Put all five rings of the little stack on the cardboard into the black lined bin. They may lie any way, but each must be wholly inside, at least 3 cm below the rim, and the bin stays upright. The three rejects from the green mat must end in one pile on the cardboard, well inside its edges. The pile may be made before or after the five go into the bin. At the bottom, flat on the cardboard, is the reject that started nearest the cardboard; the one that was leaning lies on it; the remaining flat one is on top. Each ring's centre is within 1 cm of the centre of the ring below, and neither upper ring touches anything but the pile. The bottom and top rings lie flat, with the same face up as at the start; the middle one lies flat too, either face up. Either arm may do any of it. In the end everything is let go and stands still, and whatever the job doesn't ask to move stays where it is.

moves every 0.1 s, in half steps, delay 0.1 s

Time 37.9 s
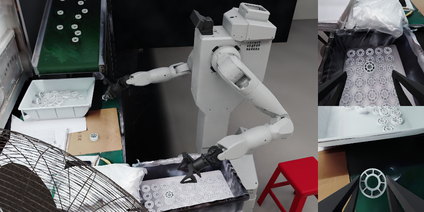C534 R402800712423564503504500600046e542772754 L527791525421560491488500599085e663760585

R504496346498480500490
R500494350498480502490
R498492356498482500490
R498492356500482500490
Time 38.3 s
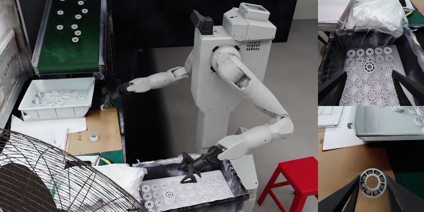C534 R404800685424565493492500600046e538773744 L527791525421560491488500599085e663760585

R496490354500482502490
R498492356498480500490
R499494364498482500490
R496494392500486500490
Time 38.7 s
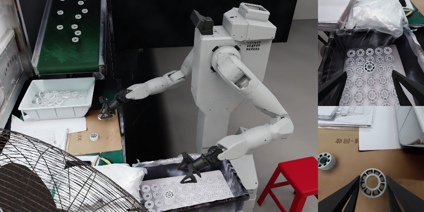C534 R404800657425564483478500598046e531774732 L527791525421560491488500599085e663760585

R495494410500490500490
R494496434498492500490
R493500448e475488479
R490504461500498500490e475486485
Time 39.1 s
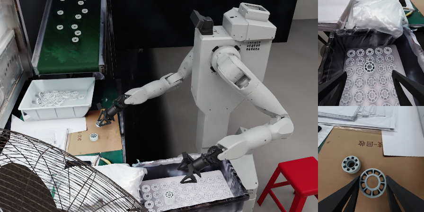C534 R404800641427564478472501596046e526772723 L527791525421560491488500599085e663760585

R486502471
R485502483
R491500483
R495498490
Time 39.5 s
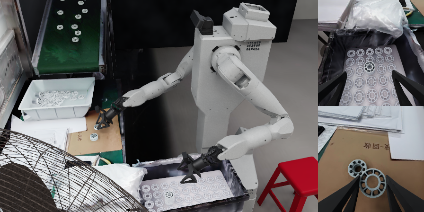C534 R402801637427565478472501596046e523771720 L527791525421560491488500599085e663760585

hold
hold
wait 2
R493504486
R488508469
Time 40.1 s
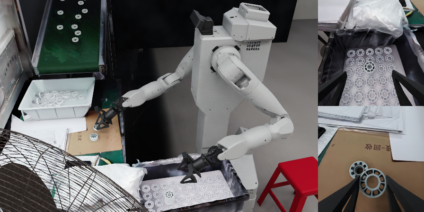C534 R400802636427565479472500596046e522770717 L527791525421560491488500599085e663760585

R486510453
R487508447
R488512457
R488516471
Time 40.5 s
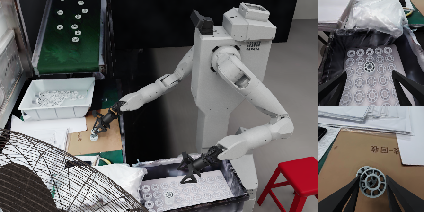C534 R398804627427564478472501596046e520768711 L527791525421560491488500599085e663760585

R491516485
R494516492
R498508498
hold
